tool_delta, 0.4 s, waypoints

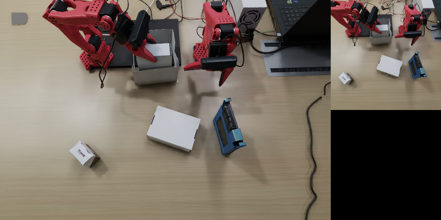R -35 480 340, 56 81 -17, -3 -18 -98, 58. L 146 555 293, 4 92 -40, 100 -3 2, 113. Camera 605, -1 94 35, 100 1 0

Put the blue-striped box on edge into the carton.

R516513463498498509502 L465474496507504460448
